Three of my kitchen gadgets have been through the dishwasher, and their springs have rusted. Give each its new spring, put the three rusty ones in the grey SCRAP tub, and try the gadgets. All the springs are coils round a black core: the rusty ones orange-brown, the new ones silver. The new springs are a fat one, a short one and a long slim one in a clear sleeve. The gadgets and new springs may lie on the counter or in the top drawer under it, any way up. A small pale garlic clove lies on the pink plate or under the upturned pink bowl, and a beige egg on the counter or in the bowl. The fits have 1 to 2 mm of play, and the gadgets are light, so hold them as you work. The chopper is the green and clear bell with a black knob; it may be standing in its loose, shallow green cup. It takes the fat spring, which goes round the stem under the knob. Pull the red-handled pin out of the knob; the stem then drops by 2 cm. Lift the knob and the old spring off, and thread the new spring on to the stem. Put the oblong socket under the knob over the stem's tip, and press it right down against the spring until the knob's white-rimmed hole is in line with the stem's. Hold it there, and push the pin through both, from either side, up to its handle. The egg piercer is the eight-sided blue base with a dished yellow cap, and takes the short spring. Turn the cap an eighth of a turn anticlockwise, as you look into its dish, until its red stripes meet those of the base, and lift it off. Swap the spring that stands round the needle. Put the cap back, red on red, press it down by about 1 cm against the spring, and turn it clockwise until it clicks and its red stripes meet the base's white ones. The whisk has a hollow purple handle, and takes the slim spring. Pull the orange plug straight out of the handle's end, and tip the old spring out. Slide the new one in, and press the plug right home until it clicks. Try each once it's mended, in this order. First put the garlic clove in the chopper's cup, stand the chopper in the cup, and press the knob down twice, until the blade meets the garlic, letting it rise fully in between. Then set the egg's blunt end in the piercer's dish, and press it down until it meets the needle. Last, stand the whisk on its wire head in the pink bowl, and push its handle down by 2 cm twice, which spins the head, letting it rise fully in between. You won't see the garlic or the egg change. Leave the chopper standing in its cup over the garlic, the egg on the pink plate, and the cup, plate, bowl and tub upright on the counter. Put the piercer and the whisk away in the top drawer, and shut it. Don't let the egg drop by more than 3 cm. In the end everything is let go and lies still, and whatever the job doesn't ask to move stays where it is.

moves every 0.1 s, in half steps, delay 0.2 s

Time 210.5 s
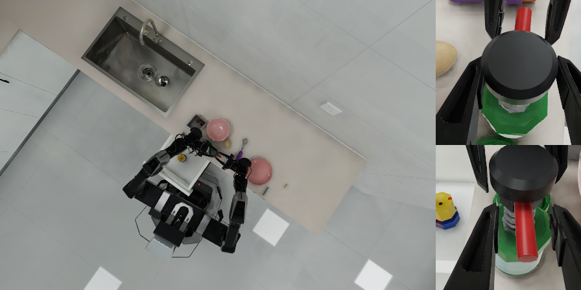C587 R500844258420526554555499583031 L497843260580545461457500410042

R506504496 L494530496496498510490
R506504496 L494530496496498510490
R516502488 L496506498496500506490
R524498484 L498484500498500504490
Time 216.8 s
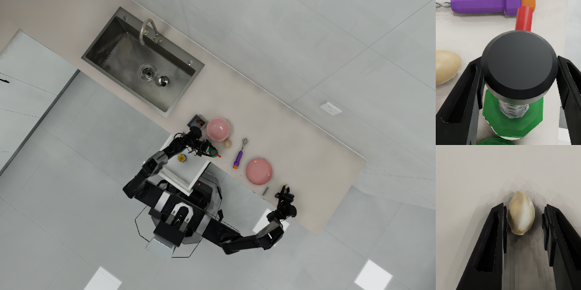C587 R612869206536550579591500459019 L497836260580546461457499410042

R498502504498498500491
R498502504498498500494
R498500504500500500504
R498476504
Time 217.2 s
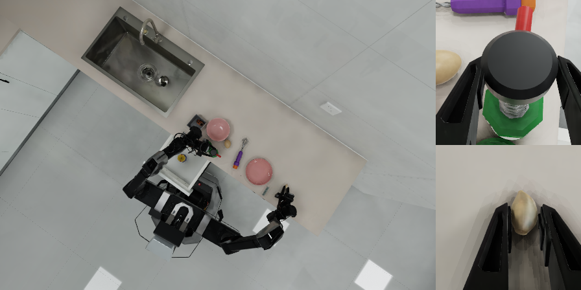C587 R612869206536550579591500459016 L497836260580546461457499410042

R498454504
R500456506
R502474508
R498494506
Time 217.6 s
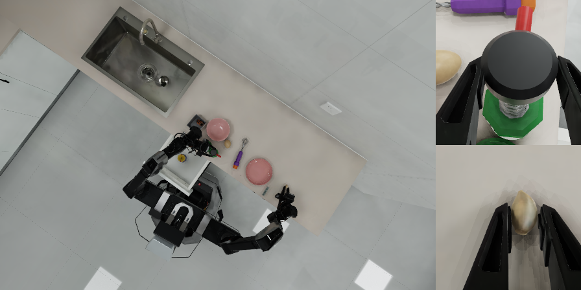C587 R611865206535551579591501459016 L497836260580546461457499410042

R496504504
R498502504
R498502504
R498502506
R498502506
R498502506
R498502506
R498502504
R498502504
R498502504
R498502504
R482498520498494500500 L500490500
R468492536498490498500 L500480498
R437484567500480498500 L496464502
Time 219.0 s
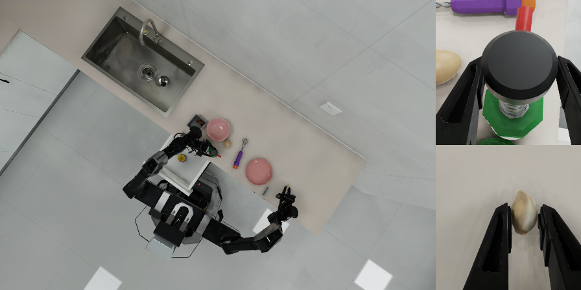C587 R611862207535550579591500459016 L497836260580546461457499410042

R417476587500472498500 L490452506500498500490
R403472601500468498500 L458456525502494498490
R403470601502468498500 L427466545502490498490
R403470601502468498500 L399476561500486500490
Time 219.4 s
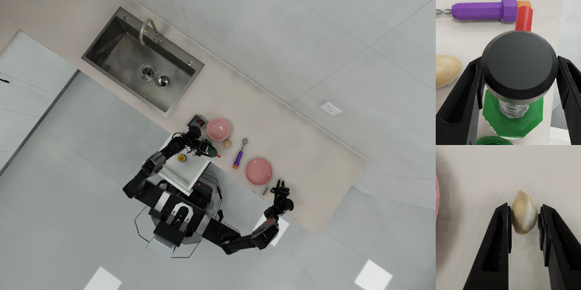C587 R599861219524551583596501472016 L495829260580546461457498410042

R403472601500470498500 L391486565500484502490
R401474603500470498500 L401490557498486502490
R401476601500468500500 L417490547498490500490
R399482595500470500500 L446496531498494500490
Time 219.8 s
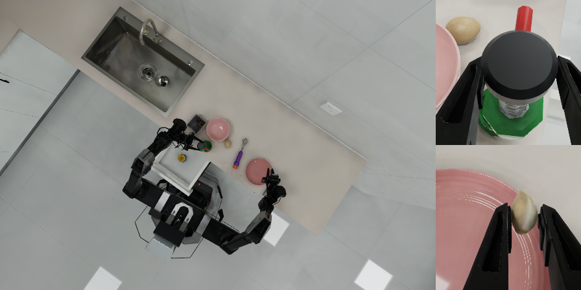C587 R581854239507550586600500492016 L477825271583546468465499407042

R397482591500470500500 L466500520498494502490
R381494571500468500500 L486502506
R373502552500470498500 L496500500
R364512536500470498500
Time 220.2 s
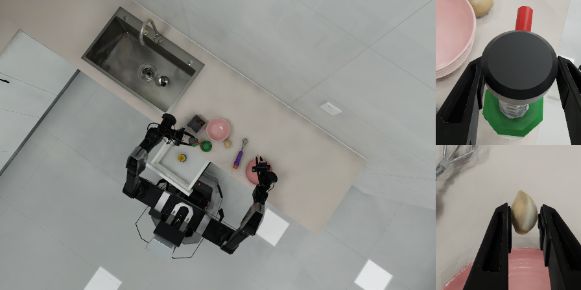C587 R561850256490550586599500512016 L467823277584546472469499405042

R360512532500470500500
R360512528500472500500
R360514526500472500500
R360512528500472500500
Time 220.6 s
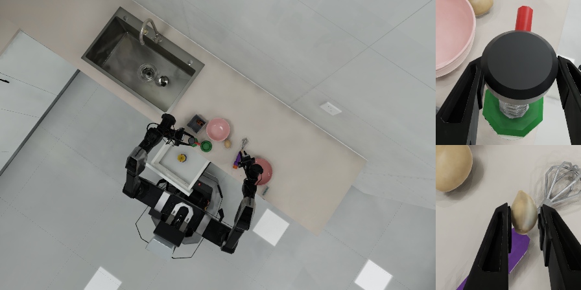C587 R536852264473550582595500531016 L467823277584546472469499405042

R360512528500472498500
R360514528500472498500
R360516526500470500500
R378516522500474500500
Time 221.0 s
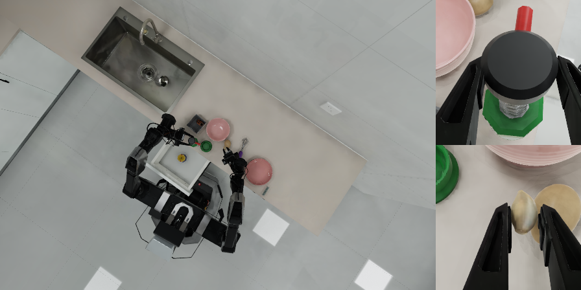C587 R509854269459550576588500548016 L467823277584546472469498405042

R394514521500478500500
R428510513500486498500
R454506509500490498500
R480504504
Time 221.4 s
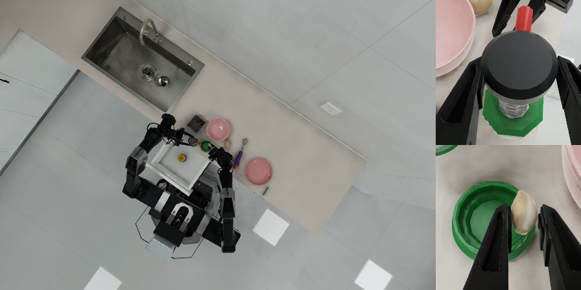C587 R488856273447550569579500561016 L467823277584546472469498405042

R494502502
hold
hold
R496510498
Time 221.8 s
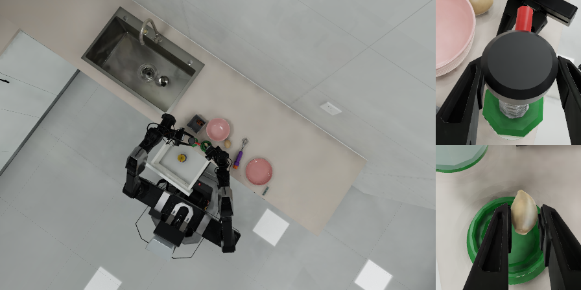C587 R484856274446550568578500563016 L467823277584546472469498405042

R496518498
R494530494
R492534494
R492532494
R492526494
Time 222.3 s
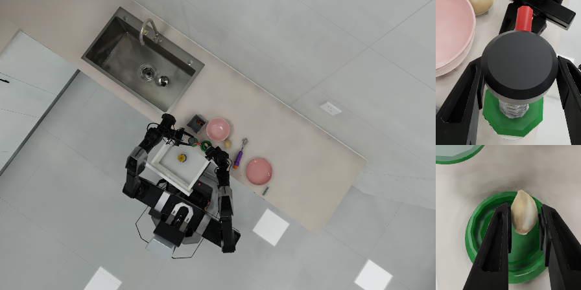C587 R484859274446550568578499563016 L467823277584546472469498405042

R494514496
R494512498
R494514498
R494520496
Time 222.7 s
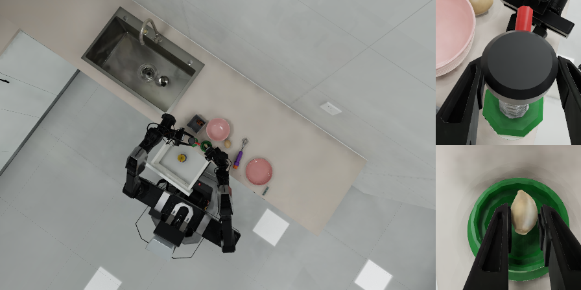C587 R483863273445550567577499563016 L467823277584546472469498405042

R496520496
R496514498
R496508500
R496506500500500500514
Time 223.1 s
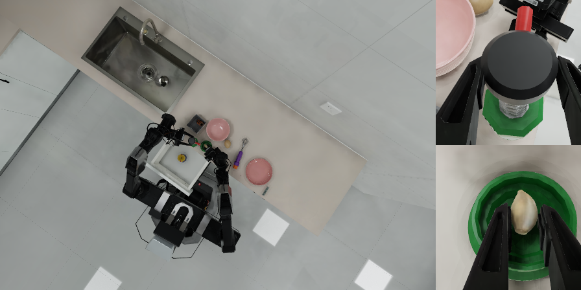C587 R482866273445550567577499564016 L467823277584546472469498405042

R496504500500500500512
R498504498498500500507
R498504498
hold
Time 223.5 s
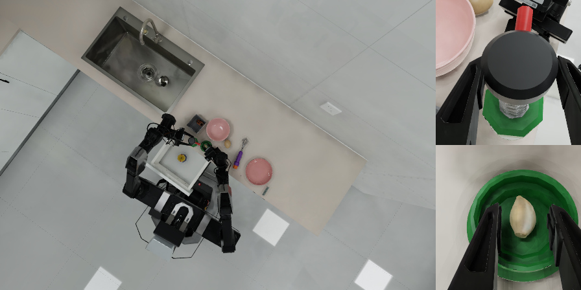C587 R482866273445550567577499564027 L467823277584546472469498405042

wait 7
R500488500
R500476500
R502454500504502502500
R504434498508502504500
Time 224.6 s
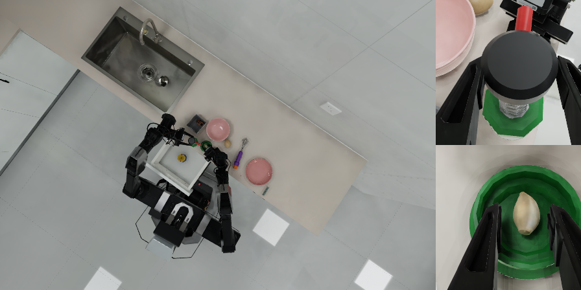C587 R482867272445551566577500564027 L467823277584546472469498405042

R516438482522508512540
R530452468532512520540
R537478458532512522540 L546512485
R541492458528514522533 L592524469
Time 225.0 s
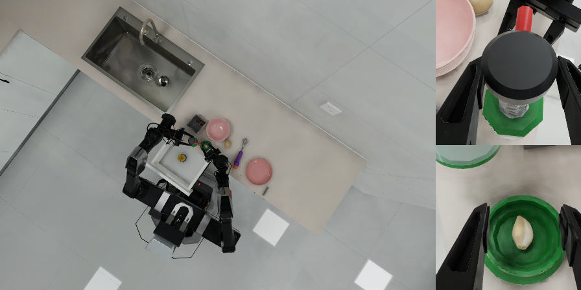C587 R483855271445540573580499561050 L467823277584546472469498405042

R528498470520510514521 L601526455502506498490
R520502480512506506508 L581524459502506500490
R512502492506502504500 L540512484
R510502498 L514502496
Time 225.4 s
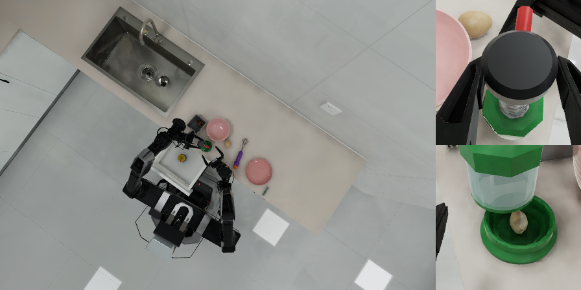C587 R488853264446519582584500555092 L481827272584546472469499405042

R508502500 L502496502
R508500500 L500496502
R508498500 L500496502
R508500500
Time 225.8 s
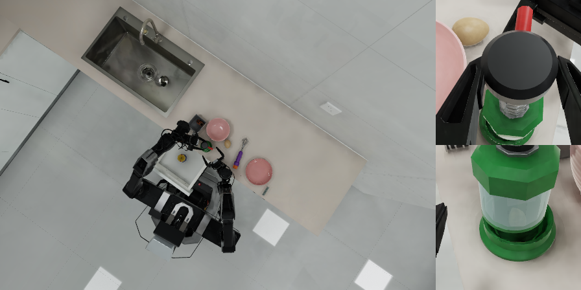C587 R489853264447517583584500554092 L485829270584546472468499405042

R506500500
R506500500
R506498500
R506498500
R506498500
R506498500
R506498500
R504500500
R502498500
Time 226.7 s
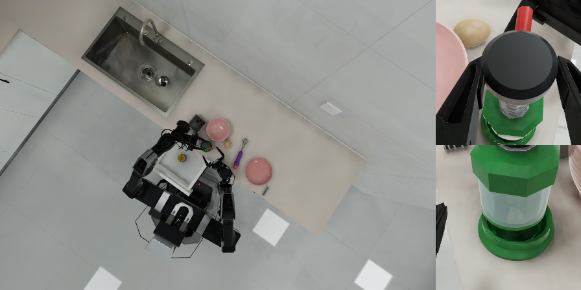C587 R489853264447517583584500554092 L485828270584546472469499405042

R502500498
hold
L500502502
L502504502
L502508502
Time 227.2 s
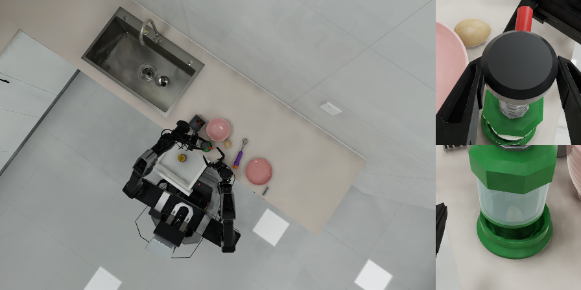C587 R489853264447517583584500554092 L485828271584546472469500405042

L502514504
L502518502
L502522502
L502516500
L500514500
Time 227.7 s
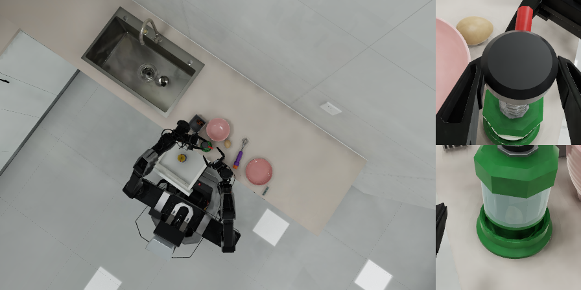C587 R489853264447517583584500554092 L485830271584546472469500405042

L500516500
L500518500
L500516498
L500514498
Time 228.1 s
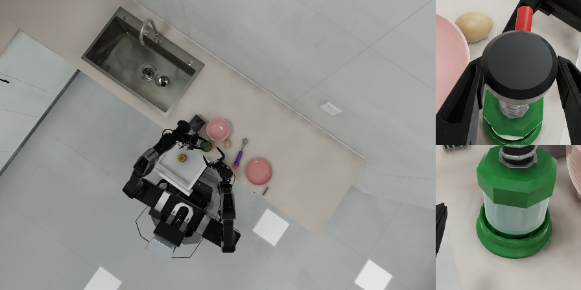C587 R489853264447517583584500554092 L485833271584546472469500405042

L500508500
L500504500
hold
hold
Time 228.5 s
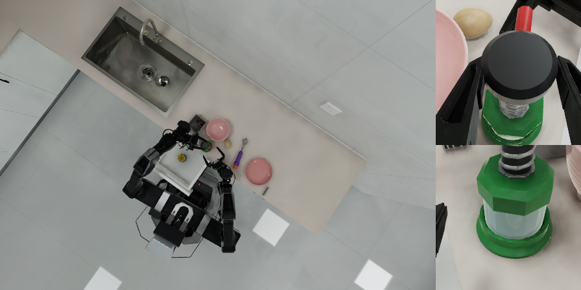C587 R489853264447517583584500554092 L485834271584546472469500405042

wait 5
L498512500498498504490
L496522500496498508490
L496536500496498510490
L496550500494498510490
L494562498492498512490
L492570498492496514490
L492560498492496514490
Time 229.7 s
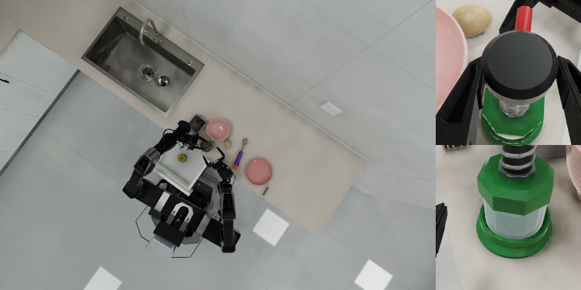C587 R489853264447517583584500554092 L485837271584547472469499405042

L490560498490496516490
L490558498490496516490
L490558496490496516490
L490558496490496518490
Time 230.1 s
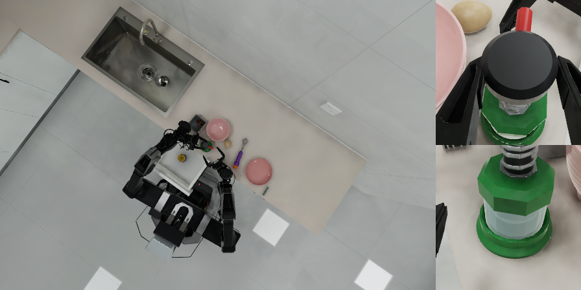C587 R489853264447517583584500554092 L485838272584546472469499405042

L490558496492496518490
L492536498494496512490
L494512498496498508490
L496496498498498506490
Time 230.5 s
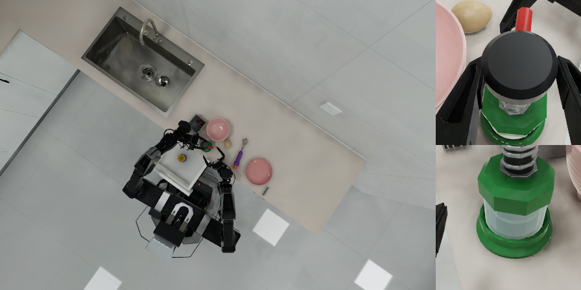C587 R489853264447517583584500554092 L485838272584546472469499405042

L500478500502500502490
L500474500504500500490
L500478498502500498490
L500488498
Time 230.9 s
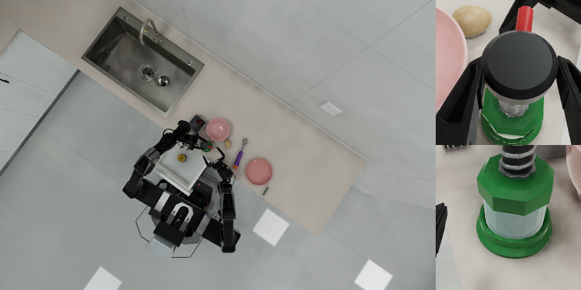C587 R489853264447517583584500554092 L485835272584547472469499405042

L500494496
L500494498
L500494498
L500508498498500502490
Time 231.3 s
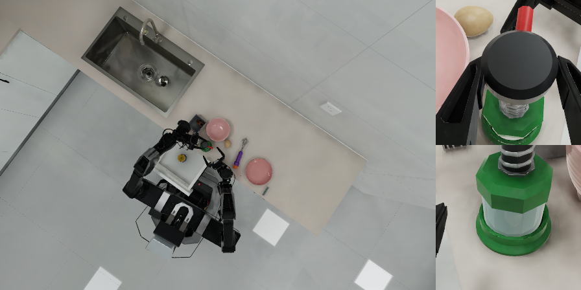C587 R489853264447517583584500554092 L485834272584547472469499405042

L498522496496498504490
L498538496496498508490
L496550496494498510490
L494562498492498512490
L492570498492498514490
L494560496492498514490
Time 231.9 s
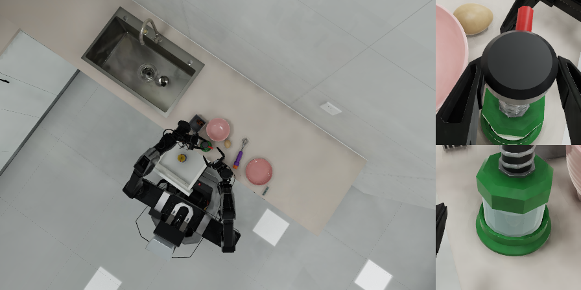C587 R489853264447517583584500554092 L485837272584547472469499405042

L492560496490496516490
L490558496490496516490
L490558496490496516490
L490558496492496516490
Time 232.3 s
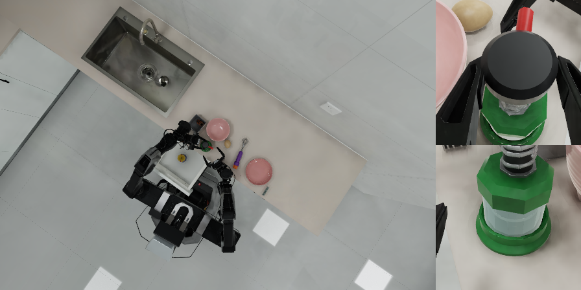C587 R489853264447517583584500554092 L485838272584546472469499405042

L490558496492496516490
L492536496494498512490
L494512496496498508490
L496494498498498506490
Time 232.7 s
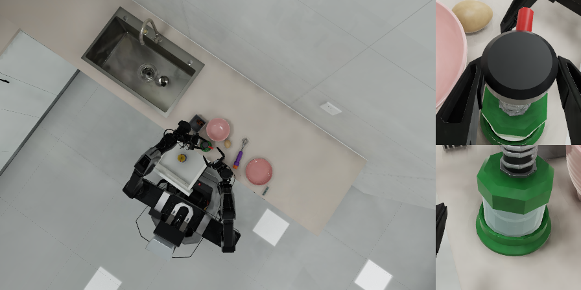C587 R489853264447517583584500554092 L485838272584546472469499405042

L500478498500500502490
L502478498502500498490
L500486498
L500494498
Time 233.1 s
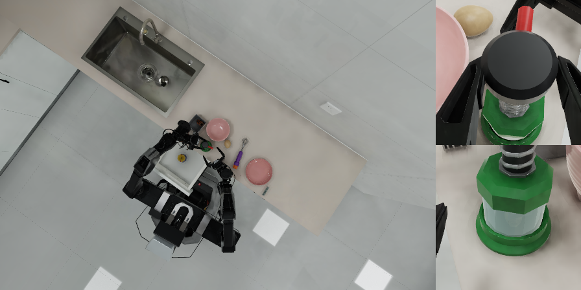C587 R489853264447517583584500554092 L485835272584546472469499405042

hold
hold
hold
L500500498502500500524
